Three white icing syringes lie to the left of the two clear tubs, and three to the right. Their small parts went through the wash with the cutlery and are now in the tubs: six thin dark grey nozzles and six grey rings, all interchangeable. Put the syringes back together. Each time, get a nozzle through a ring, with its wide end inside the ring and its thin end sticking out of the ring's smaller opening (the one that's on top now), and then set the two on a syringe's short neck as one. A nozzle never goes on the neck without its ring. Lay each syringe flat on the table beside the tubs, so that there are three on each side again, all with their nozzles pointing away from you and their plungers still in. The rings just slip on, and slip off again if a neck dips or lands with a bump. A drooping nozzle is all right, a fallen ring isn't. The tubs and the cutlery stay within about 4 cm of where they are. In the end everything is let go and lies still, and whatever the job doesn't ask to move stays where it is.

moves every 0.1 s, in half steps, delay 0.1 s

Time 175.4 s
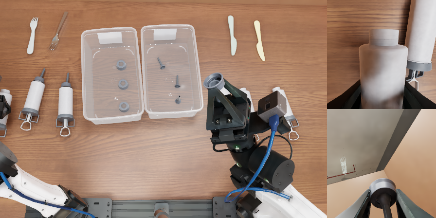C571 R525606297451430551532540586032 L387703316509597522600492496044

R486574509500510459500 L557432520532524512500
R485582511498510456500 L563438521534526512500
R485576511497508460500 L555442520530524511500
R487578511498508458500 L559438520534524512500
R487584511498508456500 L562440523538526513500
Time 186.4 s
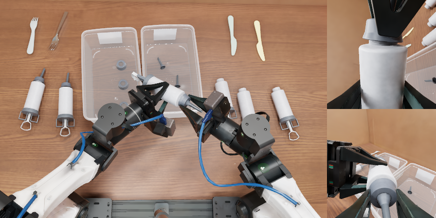C571 R521662309425517564564498576032 L512665319575511566514594469044

R501488502 L494472509516502510500
R501488502 L489478512510500502500
R500490502 L489482510506500499500
R501492502 L492484508
R501494502 L494486509
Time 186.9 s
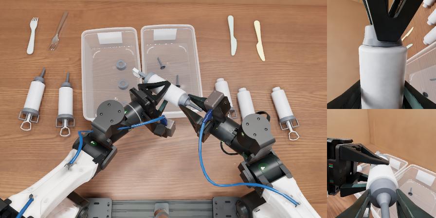C571 R521661309424516564564498577032 L512663319576511564509596474044

R501496502 L494488509
L494488509
L494490507
L494492507
L495496505
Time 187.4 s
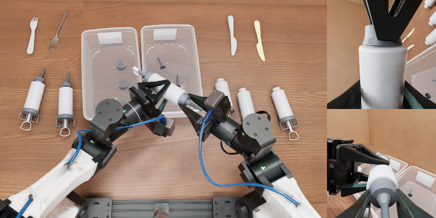C571 R520660309424515564564498577032 L512661319577510564509596475044

R502504500 L495496505
R502504500 L495496505
R502504500 L495496505
R502504500 L495498505
R502504500 L497498505
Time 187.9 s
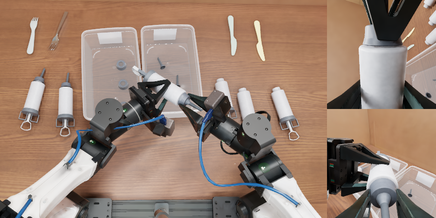C571 R520660309424515564564498577032 L512661319577510564508597475044

R502504500 L497498505
L497498505
R502504500 L497498505
L497498503
R502504500 L497498503
L497498503
hold
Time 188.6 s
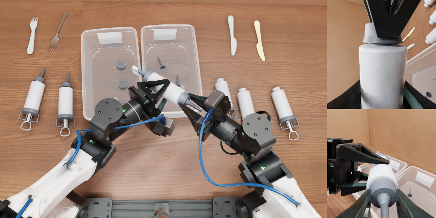C571 R520659309425515564564497577032 L512661319576510564508597476044

R500504500
R500504500
R500504498
R500504498
R500504498
R500504498498498500529
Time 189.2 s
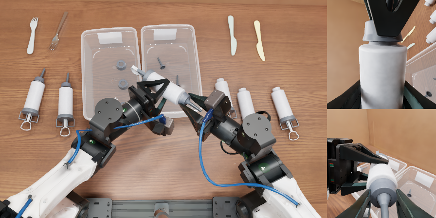C571 R521659309425515564565497576032 L512661320576510564508597476044

R500504498498498500529
R499506498498498500515
R495508497
R495508497
R495508497
R514510485 L497498503497500495500
R531510473 L492496506492500490500
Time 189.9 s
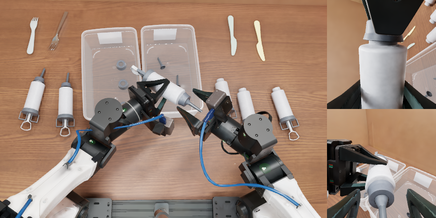C571 R521659309425514565565497576060 L512661320576510565508597476044

R551510461 L490494508487500485500
R553520451496496499500 L490492508484502480500
R538540464487496495500 L492492506485504478500
R520548478479498493500 L492496506483506477500
R506556501472504489500 L493502504480506479500
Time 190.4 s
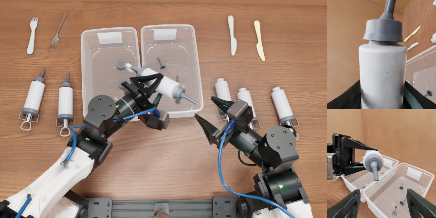C571 R532658304428515568569499573060 L508659323574507567517594472044

R502552517468510486500 L493504504479506478500
R500546535467516482494 L482504506475504475500
R497538545467520482494 L469508507471500474500
R496536549468524480491 L449514506465494473500
R496538549467526482494 L436518503461492474500
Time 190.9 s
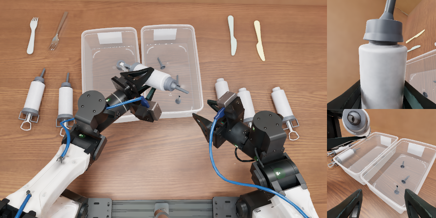C571 R532670307436540565574509567053 L502658326573504568531587462044

R499526537479522487500 L450518494468494480500
R500524533480522489500 L449518490472494481500
R496524534478522488500 L441526490471490483500
R494526534478520488500 L438528491471488485500
R494530534476522488494 L438528491471488485500
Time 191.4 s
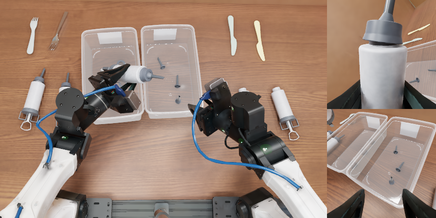C571 R531677314449558563582512556049 L487660329565509575545575451044

R494530534476522488494 L434528490470486487500
R492528533478522488495 L436526491474486488500
R492530533479522487494 L437520489477486486500
R490532535477524486495 L434520490477484486500
R490530533478522488500 L440518492478486488500
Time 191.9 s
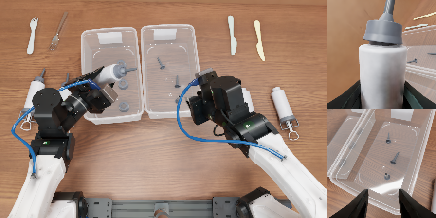C571 R529684320463573557589511544039 L470665329553520582558562447044

R490534535479524487500 L440514494481486487500
R490536535479524487500 L437508495481484487500
R488534532481522487500 L443498496484486488500
R488538532481524487500 L443494498486486488500
R488540534479526485500 L436496499486484488500
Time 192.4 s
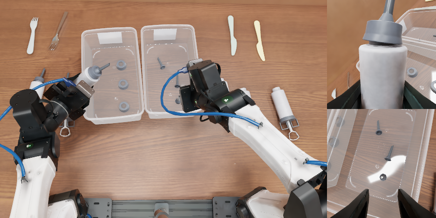C571 R527691327477584548595508531038 L454672328541533585571547447044

R487538530481524487500 L444498501486486488500
R489542530481524485500 L442506500484486488500
R488544532481526485500 L436510501482484487500
R488542532483524486500 L442508500484486490500
R489546528483524486500 L440508500486486490500
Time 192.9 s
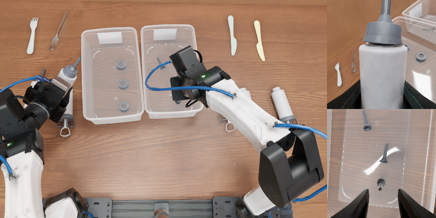C571 R525699333492593537599502516038 L439676327529544585582534455044

R489546528483524486500 L436510501483484492500
R489542526487522487500 L440510500485486492500
R491540520488520489500 L436512501485486492500
R494534515488518489500 L428514499483484492500
R493530513490514489500 L434514500483484494500
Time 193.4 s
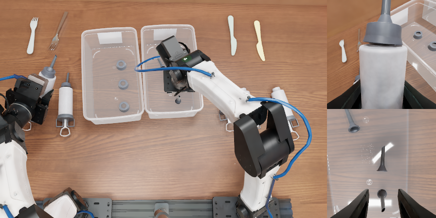C571 R523706339504596527600495504038 L424680325520554582591521464044

R494524507494510492500 L433516498483484496500
R498518501498506493500 L427520497481482495500
R499512498499504496500 L431522498483482496500
R499510496 L431528498478482497500
R499510496 L429532495474482496500
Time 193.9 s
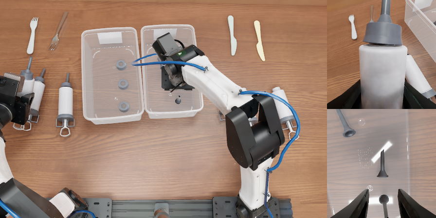C571 R522708340507597524600493499038 L409685323512565575596511475044

R497510495 L435528498478484499500
R499510496 L433534496476484498500
R501508496 L433540496472484497500
R502504499 L439538497476486498500
L439546496473484500500
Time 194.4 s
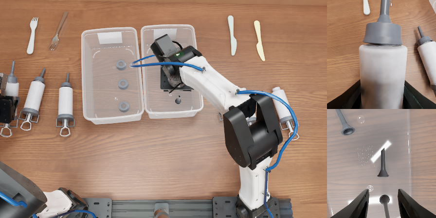C571 R522709340509597523600491498038 L396692321506578562599504486044

L438552493469482499500
L446546495474484498500
L450554492470484497500
L454556493468486496500
L464546497476488498500
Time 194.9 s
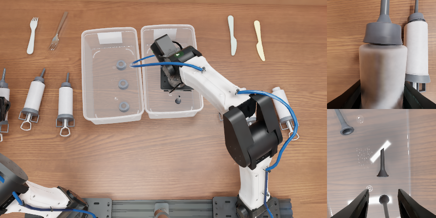C571 R522709340509597523600491498038 L386702320502589546600500495044

L478546497475492500500
L488544497475494500500
L493548502475496500500
L501548502476498498500
L507540506480500499500
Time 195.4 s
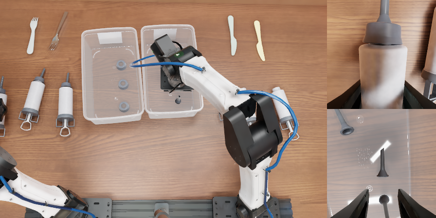C571 R522709340509597523600491498038 L381710318500595531600500500044

L504532507484500500500
L504526507485500501500
L505524505488500499500
L506524508490500498500
L509526506490500498500
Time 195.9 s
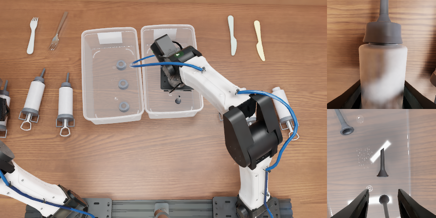C571 R522709340509597523600491498038 L380715318499597523600501500044

L508522508492502498500
L510522509494502499500
L508520508
L511518507
L511518507
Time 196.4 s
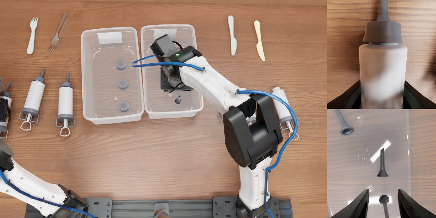C571 R522709340509597523600491498038 L380717317499598520600501500044

L511518507
L513516507
L513516507
L513516507
L509512506
L505508503
L505508503
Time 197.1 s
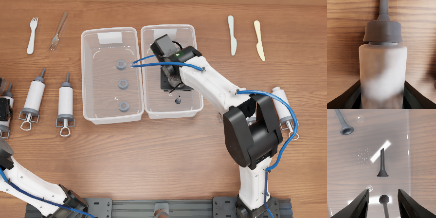C571 R522709340509597523600491498038 L381718318499598518600501500044

L505508503
L504508501
L504508501
L504508499
L504508499
L505508497
L505508497
L505508497
L505504497
L505500497
L505500497499500498522
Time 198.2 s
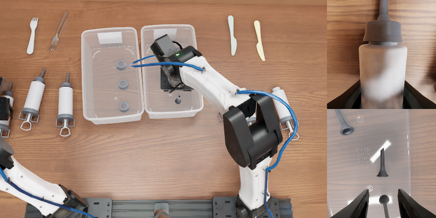C571 R522709340509597523600491498038 L381718318499598519600501500044

L504500499499500498522
L502494499500500498512
L498482500
L498482500
L498482500
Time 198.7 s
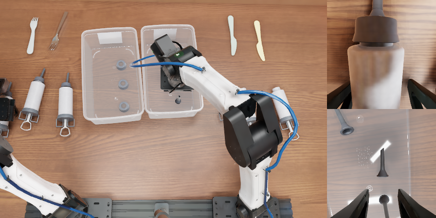C571 R522709340509597523600491498038 L382720318500599517600500500064

L497458497
L496436493
L493404494505500505500
L484376496510500511500
L502372500511500513500
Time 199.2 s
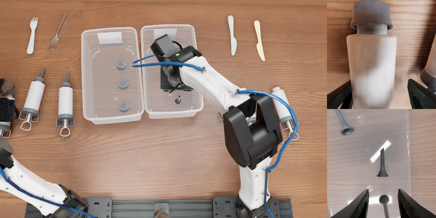C571 R522709340509597523600491498038 L384715316505599513600495500064

L522382501510500511500
L547410503504498507500
L561428513502498507500
L571438513501496506500
L546454505501494506500
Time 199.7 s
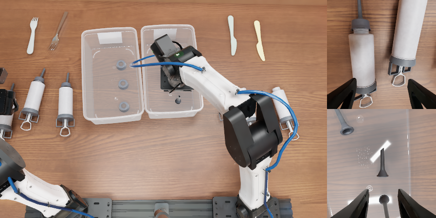C571 R522709340509597523600491498038 L393698317505599515600496498064

L548462499500492508500
L559470496496492507500
L576470492495494505500
L558474491497494505500
L554478489497492505495
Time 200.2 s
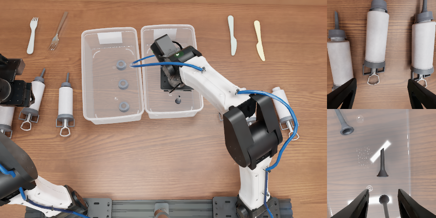C571 R522709340509597523600491498038 L407692320504599514600496498064

L563482488495492505495
L577480490493492504500
L556482489497492505500
L554482489497490505500
L561484488496490507500
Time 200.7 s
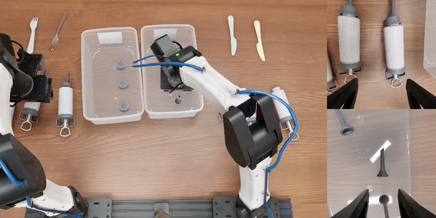C571 R522709340509597523600491498038 L422689322505599512600495499060

L574484491496492507500
L554486489499492506500
L550488488497490505500
L557490487497490505500
L572488491497490505500
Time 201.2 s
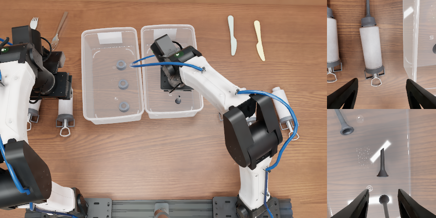C571 R522709340509597523600491498038 L436688323505599509600495500060

L551488492499490506500
L549492493501488506495
L554496499501490506495
L568500500501490506500
L546500499501490506500
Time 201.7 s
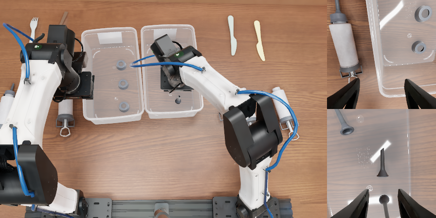C571 R522709340509597523600491498038 L452688322506600507600494501056

L541518502499488506500
L544534507497490505500
L553550509495490505500
L549562502491490504500
L537562499491490504500
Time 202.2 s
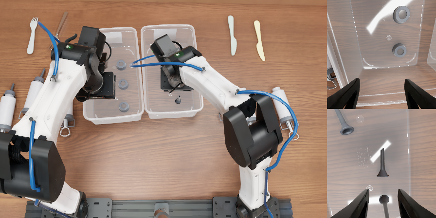C571 R522709340509597523600491498038 L465692324506600506600493503056

L528558494491490504500
L522550495493492504500
L512540493495494505500
L508536492495496505500
L506532491495496505500
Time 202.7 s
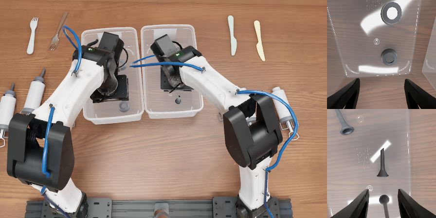C571 R522709340509597523600491498038 L472701325506600503600494507056

L506532493495498503500
L504530493495498503500
L502528490495498503500
L504528491495498503500
L504528491
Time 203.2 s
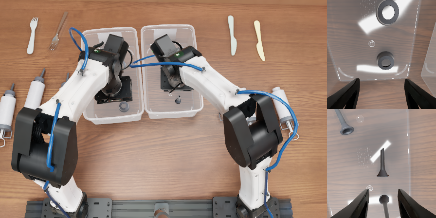C571 R522709340509597523600491498038 L475704325506600501599494508056

L502526490
L498520489
L494516490
L494514490
L494514490
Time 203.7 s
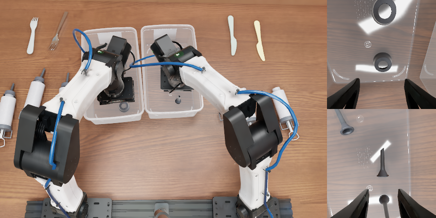C571 R522709340509597523600491498038 L476706325506600501599493509056

L494514490
L494512492
L495508497
L496504499
hold
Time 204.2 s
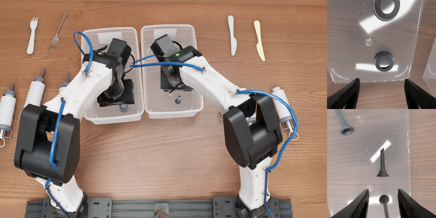C571 R522709340509597523600491498038 L476708324506600499599494509056

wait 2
R502518500 L500518498501500496500
R503536503 L503536497500500492500
R504536499 L502532490498500491500
R510544492495502497500 L504530491498500493500
R509540496 L507526496498500491500
